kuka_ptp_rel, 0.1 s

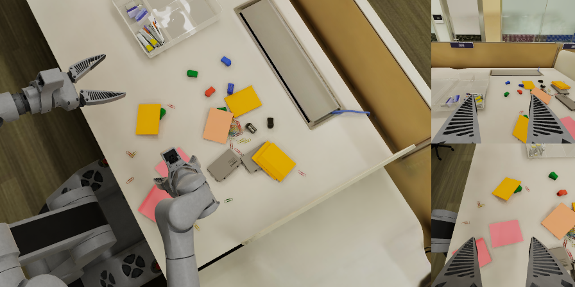R joints -5 -55 -57 -133 9 -64 68, 373 -44 90, -4 40 -91, 100 6 -2, 118. L joints 128 -2 -8 -164 -6 18 -5, 341 258 200, 93 0 -36, 0 -100 0, 119. Camera 364 -300 1330, 12 21 -97, 88 -48 0

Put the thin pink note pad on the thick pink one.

R: PTP_REL {A1 2.67, A2 2.40, A3 -3.81, A4 1.06, A5 -1.93, A6 -0.50, A7 0.99}
L: GRIP(119.1)
